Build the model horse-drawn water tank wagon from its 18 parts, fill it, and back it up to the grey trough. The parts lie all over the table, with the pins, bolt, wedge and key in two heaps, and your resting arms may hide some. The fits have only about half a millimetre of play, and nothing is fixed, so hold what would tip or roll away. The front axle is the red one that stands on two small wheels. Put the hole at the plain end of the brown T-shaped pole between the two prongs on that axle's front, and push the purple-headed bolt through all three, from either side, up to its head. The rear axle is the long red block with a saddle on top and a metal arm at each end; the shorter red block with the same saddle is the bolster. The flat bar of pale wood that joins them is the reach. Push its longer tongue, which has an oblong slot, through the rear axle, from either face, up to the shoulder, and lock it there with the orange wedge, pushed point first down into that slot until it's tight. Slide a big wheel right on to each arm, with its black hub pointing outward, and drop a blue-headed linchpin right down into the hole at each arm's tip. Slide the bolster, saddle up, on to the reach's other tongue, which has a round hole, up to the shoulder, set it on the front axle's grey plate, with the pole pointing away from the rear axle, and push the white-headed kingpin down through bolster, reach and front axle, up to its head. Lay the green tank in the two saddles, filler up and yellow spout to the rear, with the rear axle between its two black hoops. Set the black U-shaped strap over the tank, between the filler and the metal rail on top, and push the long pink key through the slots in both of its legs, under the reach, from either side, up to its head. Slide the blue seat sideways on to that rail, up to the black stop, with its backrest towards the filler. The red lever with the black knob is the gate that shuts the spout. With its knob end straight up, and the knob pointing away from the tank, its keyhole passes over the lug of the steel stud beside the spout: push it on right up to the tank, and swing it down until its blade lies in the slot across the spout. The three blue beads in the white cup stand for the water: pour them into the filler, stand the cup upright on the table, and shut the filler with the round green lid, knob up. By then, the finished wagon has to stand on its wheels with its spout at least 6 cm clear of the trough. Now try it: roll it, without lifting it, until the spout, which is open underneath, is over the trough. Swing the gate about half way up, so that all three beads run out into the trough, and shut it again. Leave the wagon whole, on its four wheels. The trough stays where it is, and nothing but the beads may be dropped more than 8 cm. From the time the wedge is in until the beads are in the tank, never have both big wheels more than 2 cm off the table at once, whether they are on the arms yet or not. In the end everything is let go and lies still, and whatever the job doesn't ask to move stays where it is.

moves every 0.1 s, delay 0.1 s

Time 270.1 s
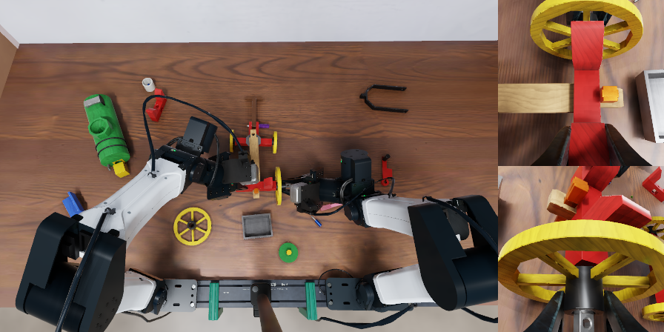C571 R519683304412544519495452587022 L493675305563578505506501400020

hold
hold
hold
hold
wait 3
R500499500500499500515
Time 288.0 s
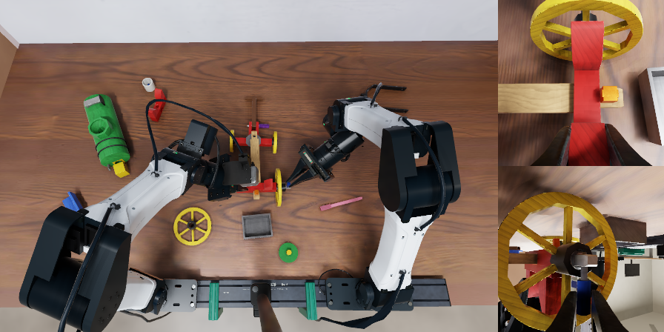C571 R522678302427553457551500414008 L493677305564577504505501400020

R501505500
R501504500
R501503500
R501502500
hold
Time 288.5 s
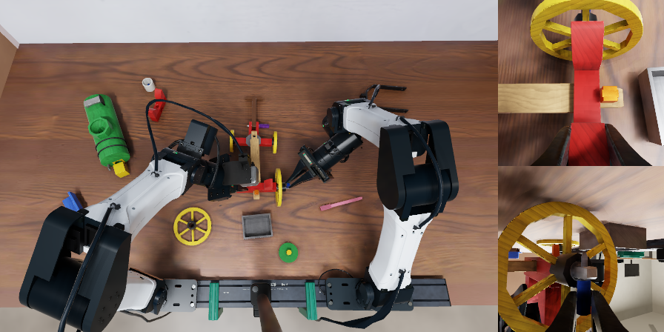C571 R522679302427553457551500414008 L493677305564577504505502400020

hold
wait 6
R500500500500501500529
R500500500500501500529
R500500501500500500519
R500499502
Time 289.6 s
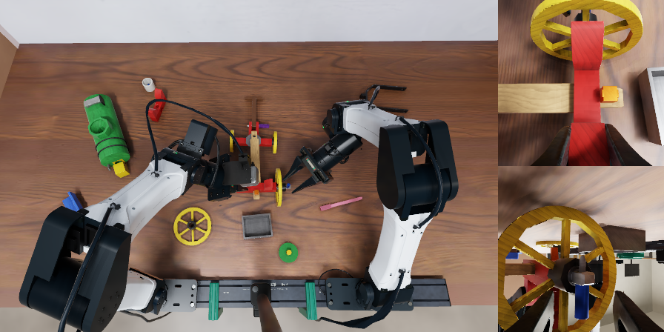C571 R522680301427553457551500414035 L493677305564577504505501400020

R500499502
R500498502
R500498502
R500499502
R500499502
R500499502
R504496504
R508493506
R514489510504499500500
R518487513507497501500
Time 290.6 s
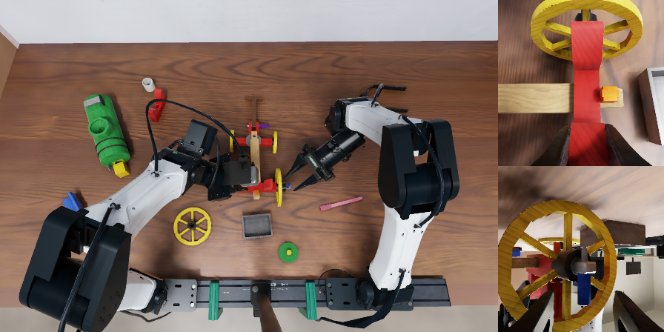C571 R524677303426552457550500413035 L493677305564577504505501400020

R514486512511492499500
R509486512514488497500
R501489509516483493500
R496490508517481491500
R491493508517479489500
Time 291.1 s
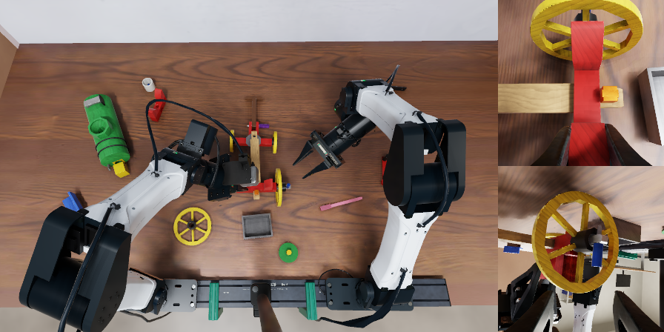C571 R527671309433561458560511420035 L493677305564577504505501400020

R491495510518480489500
R492497512518480488500
R492499513518481488500
R490501514517481487500
R489503513516481487500
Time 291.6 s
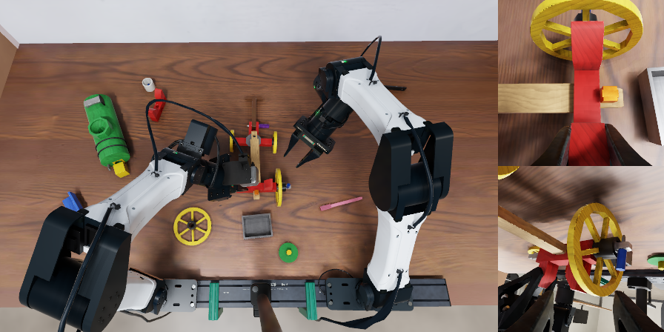C571 R523669315449576460576519439035 L493677305564577504505501400020

R488504513516481486500
R488503513517481486500
R488503513517482486500
R487503513517482486500
R486504514517482485500
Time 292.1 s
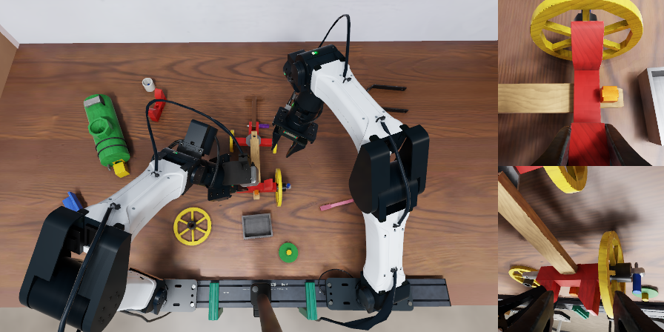C571 R515669321470590470592519464035 L493677305564577504505501400020

R485505514518482485500
R483506514518482485500
R484506515518484487500
R489506513515488489500
R492506513513491491500
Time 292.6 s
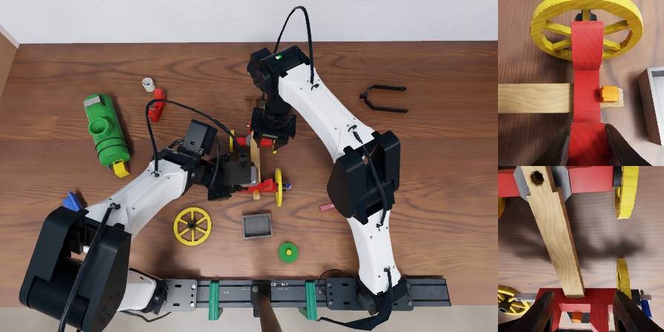C571 R507670324487598483599511488035 L493677305564577504505501400020

R492505513512492493500
R491505512512493494500
R491504509511493495500
R492504507509494495500
R496504504506496495500
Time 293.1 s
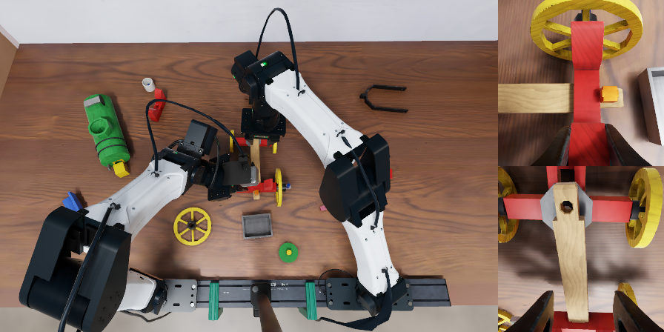C571 R504672328492599494600508496035 L493677305564577504505501400020

R496504504506496495500
R494506505507496496500
R492506506507495496500
R495506502505496496500
R498506501503497496500
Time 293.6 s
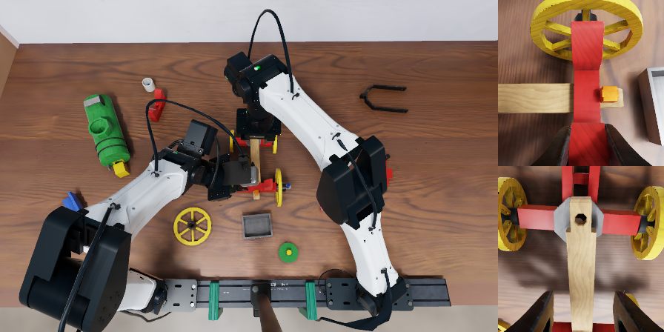C571 R502672329494600499600506499035 L493677305564577504505501400020

R500505501503498496500
R500505501502498496500
R500505500502498497500
R499505500502498497500
R499504500502499498500
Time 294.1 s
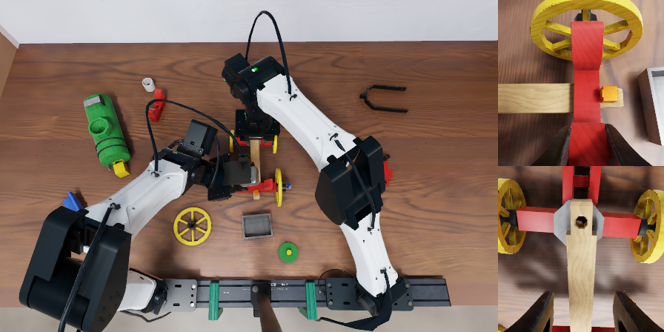C571 R502673329495600500600505501035 L493677305564577504505501400020

R501503499
R502502499
hold
hold
hold
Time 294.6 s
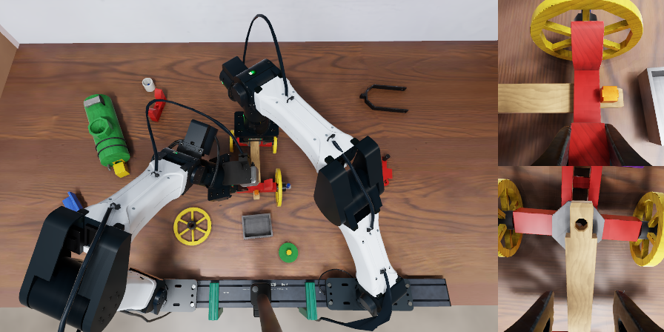C571 R502674329498600501600502502035 L493677305564577504505501400020

hold
R499498500
R500498500
R499498500
R500498500
R499497500
R499497500
R499507500501500501514
R499515500501499501514
R501516497500499501506
R501511498
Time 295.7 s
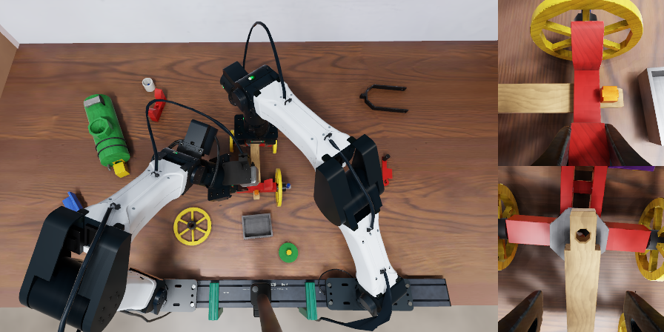C571 R502679330497600501600503502048 L493677305564577504505501400020

R500506499
R499503500
hold
R498499500
R498500501
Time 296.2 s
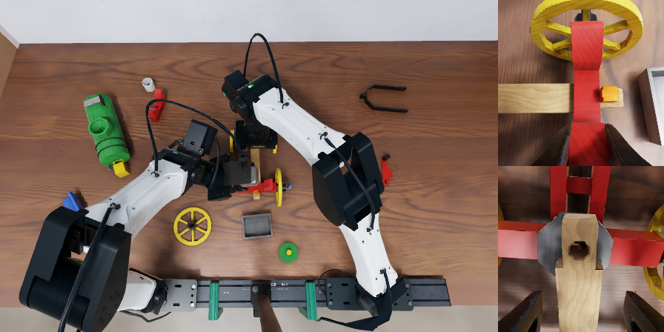C571 R502685329498600501600502502048 L493677305564577504505501400020

R498501501
R499501500
R498502500
R499502500
R499502500
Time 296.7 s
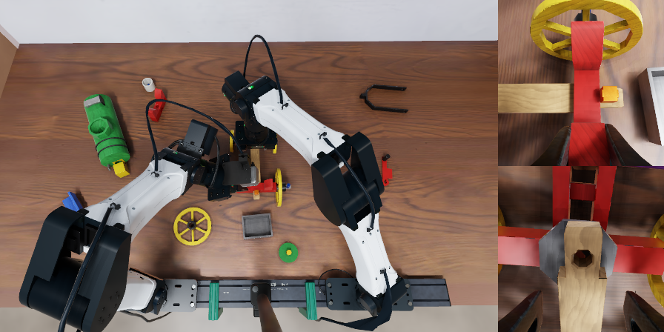C571 R502686330497600502600503502048 L493677305564577504505501400020

R499502500
R499502499
hold
R499502499
R500502499
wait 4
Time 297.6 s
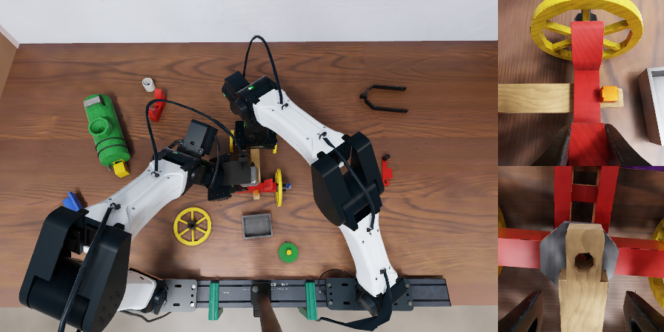C571 R502686330497600502600503502048 L493677305564577504505501400020

R500501500500500500461
R500501500500500500461
R500500500500500500483
R501500500500501500487
R500500500500501500487
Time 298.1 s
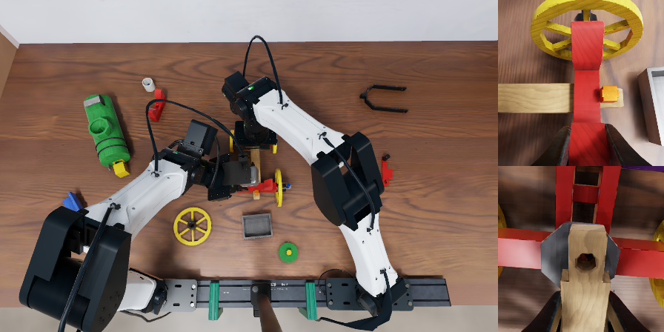C571 R502686330496600502600504503023 L493677305564577504505501400020

R500500500500501500487
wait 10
L500500500500500501529
L500500500500500501529
L500500500500500501519
hold
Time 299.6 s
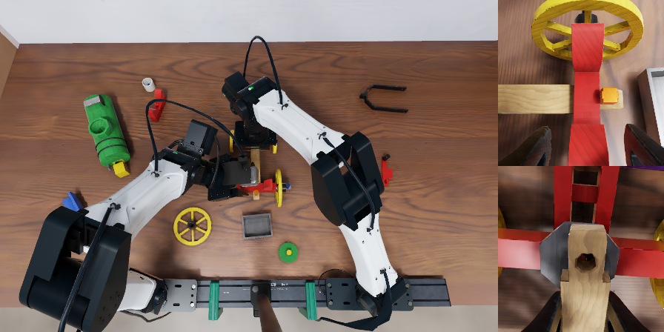C571 R502686330496600502600504502023 L493677305564577504505501400047

hold
hold
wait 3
L500500502
L500500502
L497495502501500499500
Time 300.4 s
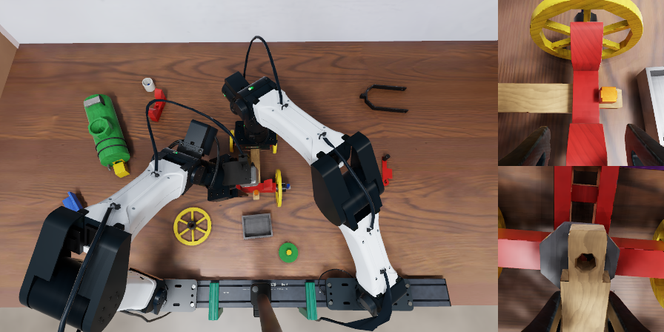C571 R502686330496600502600504502023 L493677305563577504505501400048

L494490501
L490484500
L486477503503500498500
L487474504504501497500
L489476503505502497500
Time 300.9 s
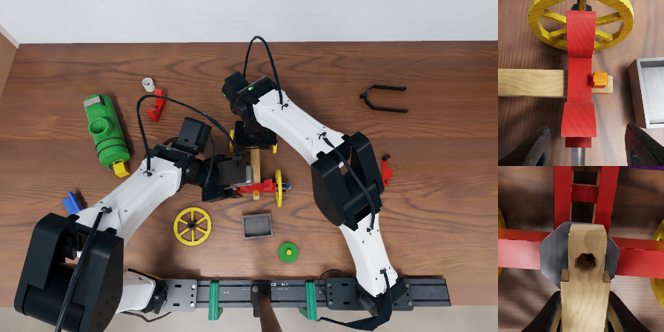C571 R502686330496600502600504502023 L489673303562579502507498400048

R502485500500499503490 L494482498504504500500
R504470501500499507490 L498486494504505503500
R501471501501499507490 L500489497504504502500
R501476502502499508490 L499493493505504506500
R499485503502499509490 L498496487504506510500
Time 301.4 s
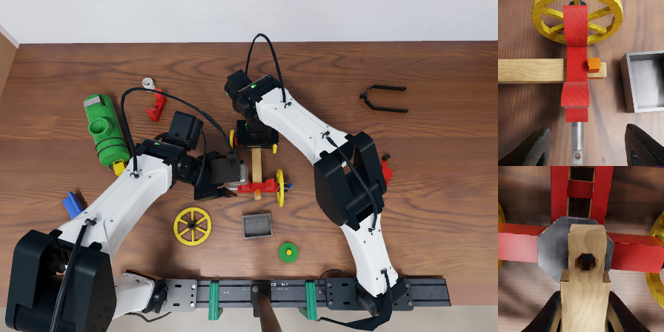C571 R503684330494600501600506502023 L487669302559580502504499400048

R500495499501499507490 L496497481504508515500
R500502499500500505490 L493499481505509518500
R500499498500500504490 L490502483507510520500
R499495500501500504490 L487503484508510520500
R500494501501500503490 L483504485508510521500
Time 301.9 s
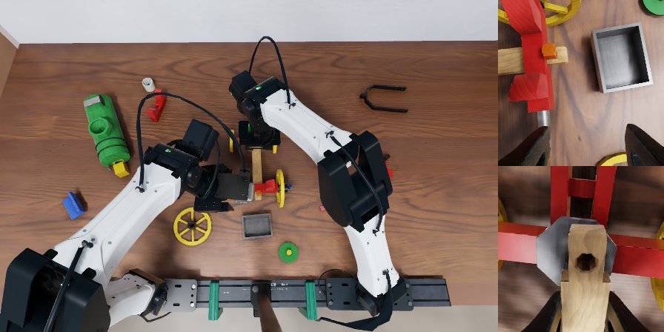C571 R502686329490599501599510503023 L485669292540592496491499400048

R501494502 L481505485508511521500
R501494502 L479507486509512522500
R500494502 L477508486509512522500
R500494501 L474509486509513523500
R500495501 L471512485509513524500
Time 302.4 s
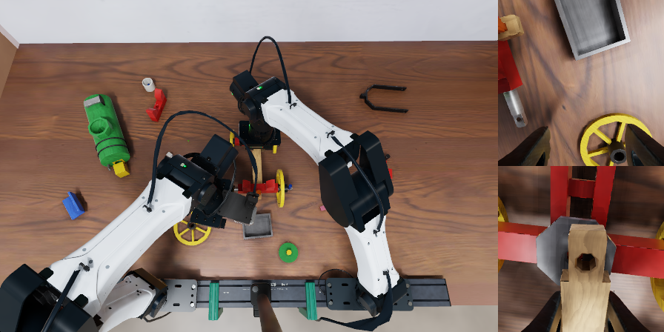C571 R503686329489599501599511503023 L481670286514599500475504403048

R500495501 L469514486509514524500
R500496501 L468514487509514524500
R500496500 L468513490510514524500
R500496500 L468513492511514523500
R499497500 L469512495511514522500
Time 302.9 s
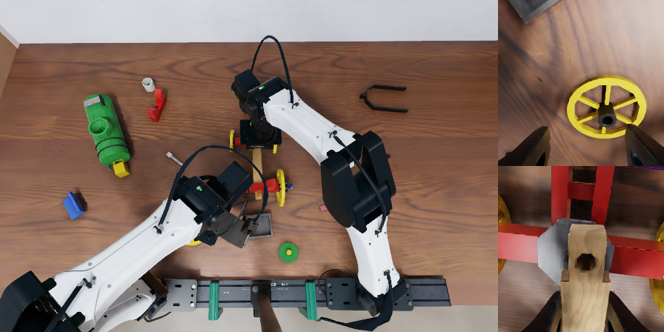C571 R503685330488599501599512503023 L473674281488599510456504410048

R499497500 L471511497511513521500
R499498500 L476508499509511517500
R500498500 L479508501508509514500
L483508502507508512500
L485509501507508511500
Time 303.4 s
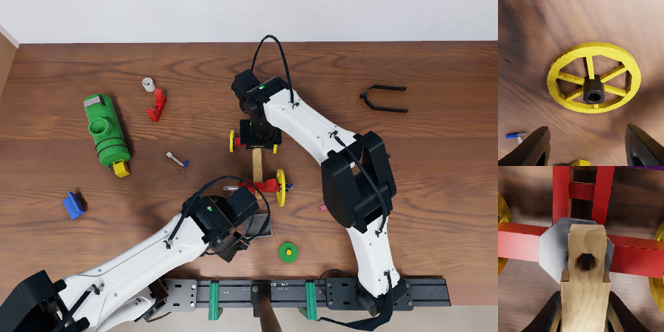C571 R503685330487599502599513503023 L467676279471593522444502417048

L485509500506508510500
L486508500504506509500
L487508500504505508500
L488509500505506508500
L489508498503505507500
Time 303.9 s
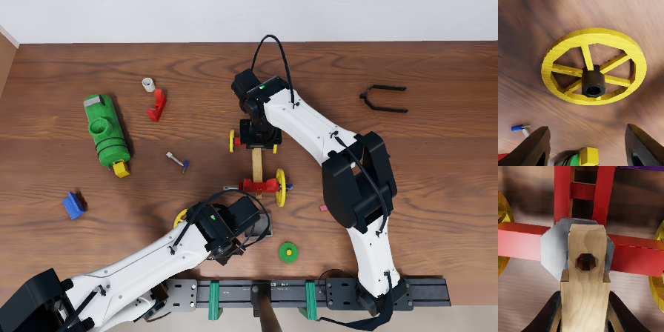C571 R503685330487599502599513503023 L465678279466590529438503421048

L490506499502503506500
L492505499501502505500
L492505499501502504500
L493505498501502504500
L492506498500502504500
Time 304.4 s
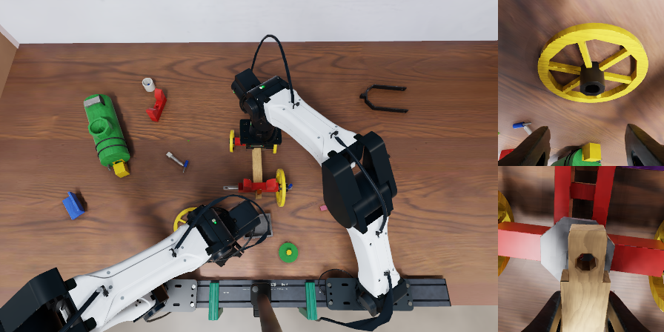C571 R503685330487599502599513503023 L464679279465588531437502423048

L494504498500501503500
L496502499
L498501500
hold
hold
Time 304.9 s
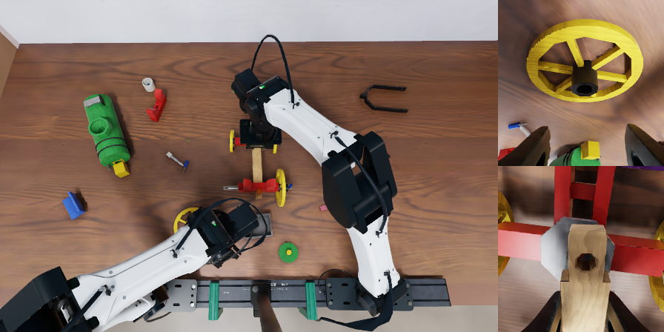C571 R503685330487599502599513503023 L463680279463587532436501423048

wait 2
L498510502
L496517504501499501500
L493517503
L492514503
L493512504
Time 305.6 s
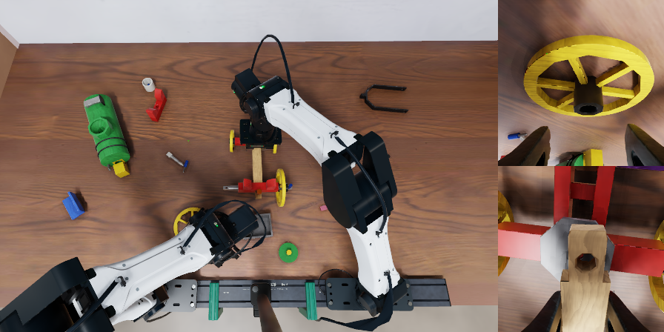C571 R503685330487599502599513503023 L463685280463587533435502424048

L493511503
L494507502
L495506502
L496507502
L495507502
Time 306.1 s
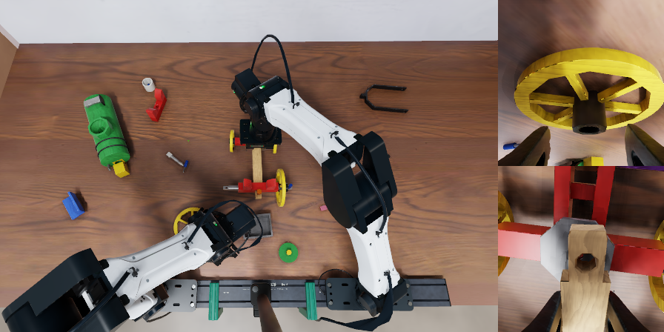C571 R503685330487599502599513503023 L462689281463587533435501424048

L495506501
L495505502
L496504502
L496503502
L497502501
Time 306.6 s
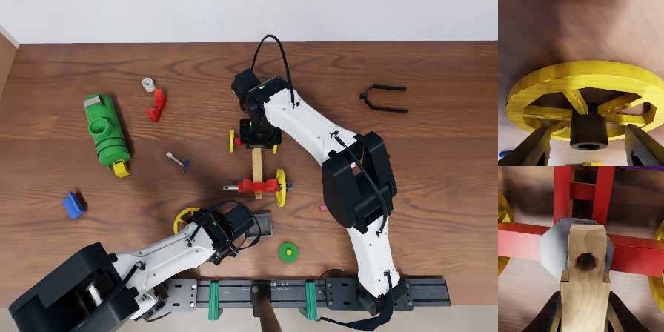C571 R503685330487599502599513503023 L461692281463587533435501424048

L497501501
L497500501
L498499501
L498499501
L498500501
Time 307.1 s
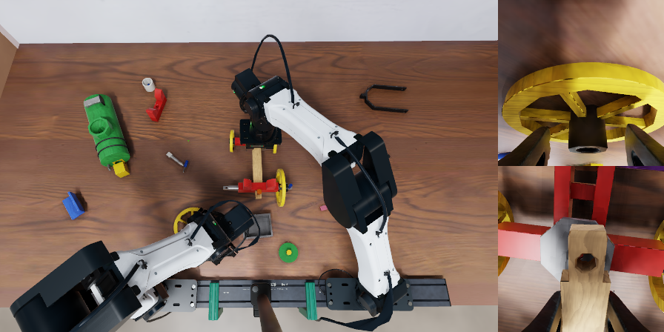C571 R503685330487599502599513503023 L461692281462587533435501424048

hold
hold
hold
hold
L500500500501500500460
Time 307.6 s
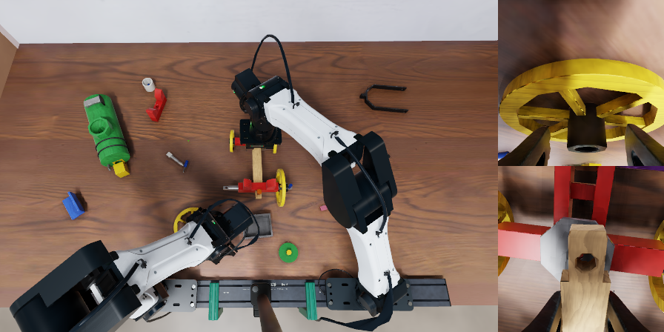C571 R503685330487599502599513503023 L460692281462586533436501423048

L500500500501500500460
L500500500500500500482
L501499500500500500488
L501499500500500500488
L501499500500500500488
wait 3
L502500501
L502500501
hold
L502488500499499499490
L502477500498499498490
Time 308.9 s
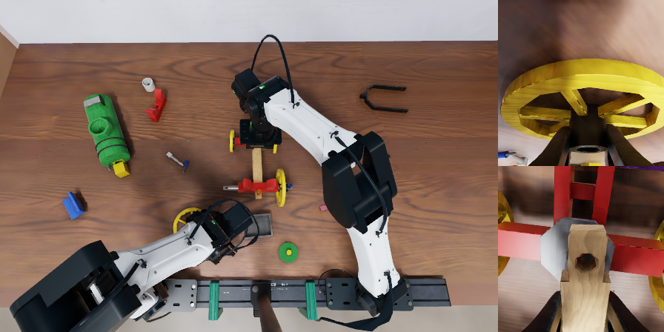C571 R503685330487599502599513503023 L459692281460586532436499423022

L507466501495496493490
L511462502494493487490
L513466500490492484490
L514470497487492481490
L517476496486492479490
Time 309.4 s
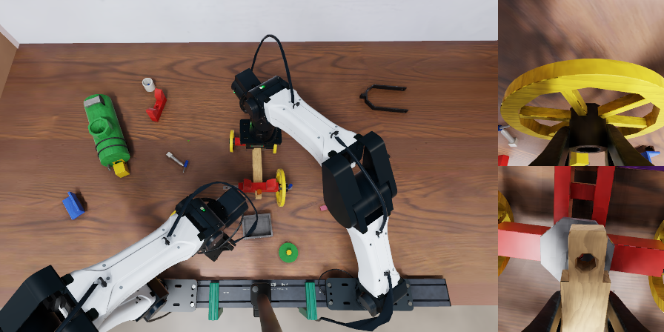C571 R503685330487599502599513503024 L459678281465592519445496417022

L519478496486492478490
L521481497487492476490
L522482499488493475490
L522483500489493474490
L523484501490494474490
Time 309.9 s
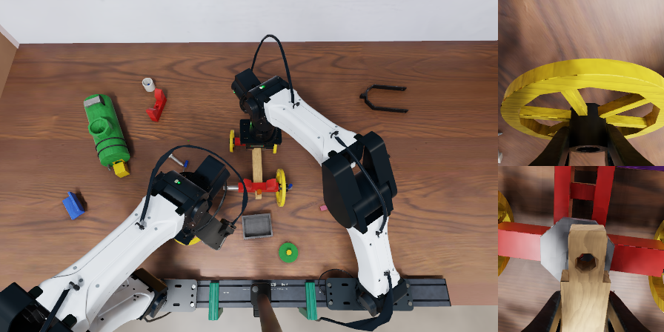C571 R503685330487599502599513503024 L462671281487599500457494410022

L523486504491494473490
L524487505492494472490
L523489507493494472490
L523490509495494472490
L522492514497494471490
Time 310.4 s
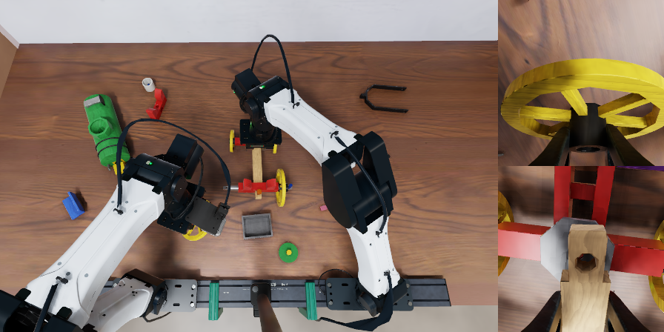C571 R503685330487599502599513503024 L465669283515598491468496405022

L522493517499494470490
L520495518501494470490
L518497517501495470490
L514501515501495471490
L512504514502495471490
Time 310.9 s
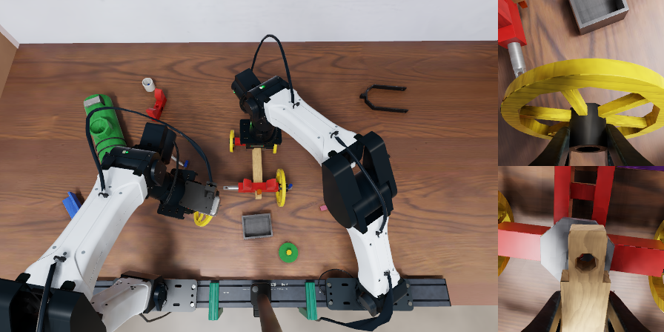C571 R503685330487599502599513503024 L468669292546589497480507402022

L509506515504494471490
L507507516505494471490
L505511514506495472490
L505511512506496475490
L505508507505497479490
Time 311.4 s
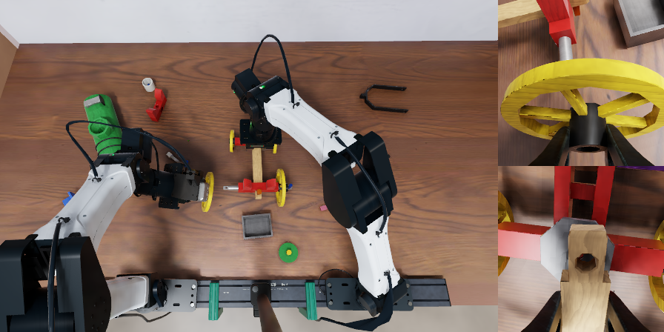C571 R503685330487599502599513503024 L467676301566574510493519402022

L508506504504498482490
L509505503504498485490
L509505501503499487490
L508502498501499489490
L509500497499499490490
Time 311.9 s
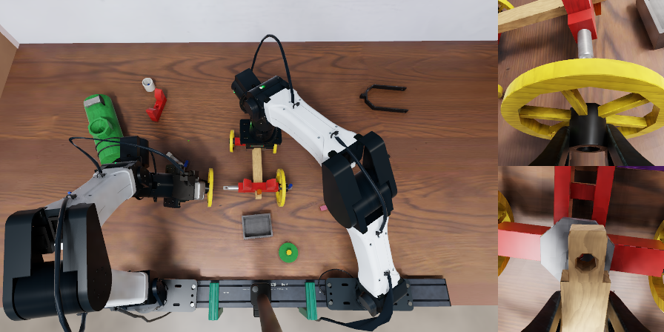C571 R503685330487599502599513503024 L468681304576563517499527404022

L511498496499499492490
L513497496499499493490
L512497494498500493490
L512496494498500494490
L511495495499501494490
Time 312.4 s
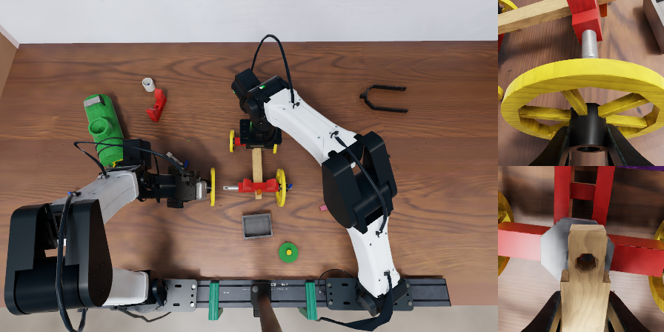C571 R503685330487599502599513503024 L469682305577561519502527404022

L510495494499501494490
L508494495499501494490
L507494495499501495490
L507494495500501495490
L507494495500501495490
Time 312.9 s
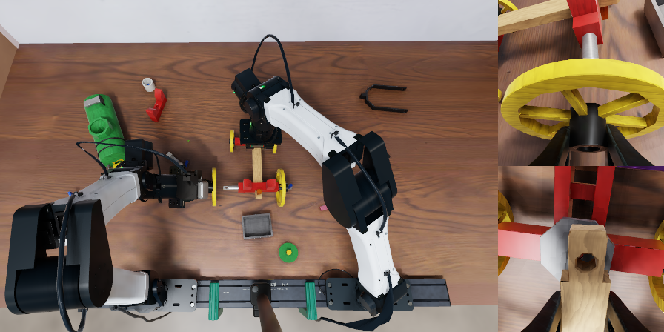C571 R503685330487599502599513503024 L470682305577561518503526403022

L506495496500501495490
L504495498501501497490
L502496500
L501498500
hold
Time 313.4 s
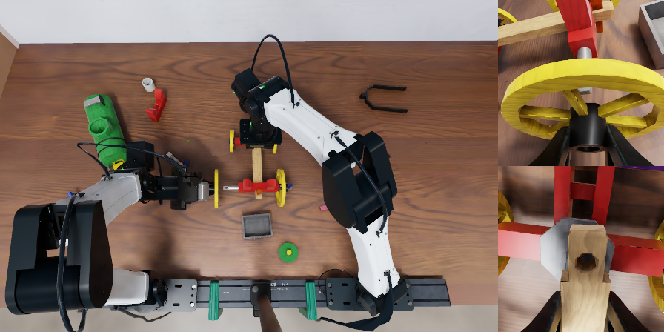C571 R503685330487599502599513503024 L472681304580557517503525403022

hold
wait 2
L503501500501500500490
L506501500501501499490
L506501499
L505501500
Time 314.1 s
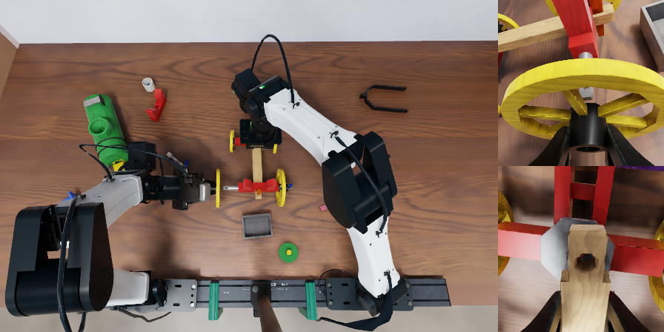C571 R503685330487599502599513503024 L473681304580557518502528404022

L504502500
L503502499
L501502499
hold
hold
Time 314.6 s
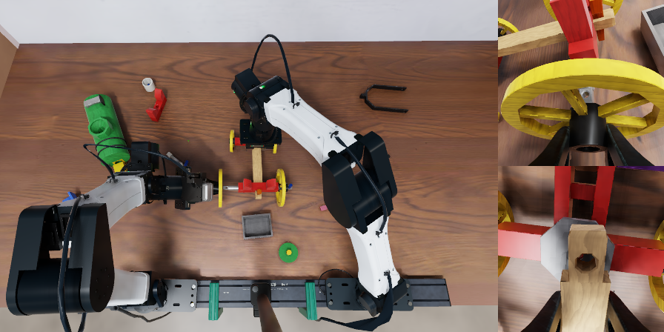C571 R503685330487599502599513503024 L474681304581557518502527404022

hold
hold
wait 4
L501501500
hold
L503501500
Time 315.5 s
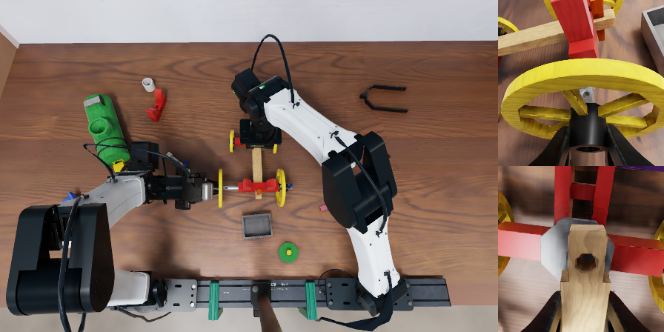C571 R503685330487599502599513503024 L474681304581557518502527404022

L504501500
L504501499
L503502498
L503502498
L502501499
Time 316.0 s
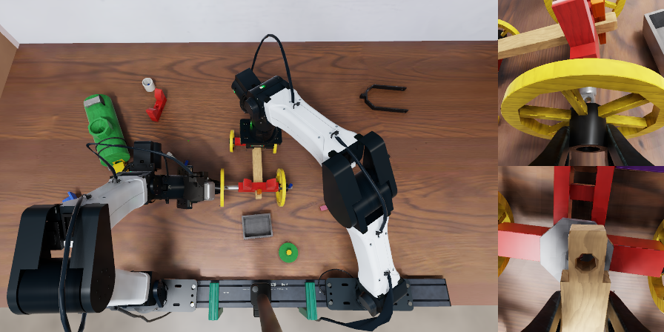C571 R503685330487599502599513503024 L476681304581556518502527404022

L501501499
hold
hold
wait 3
L502501500
L503501500
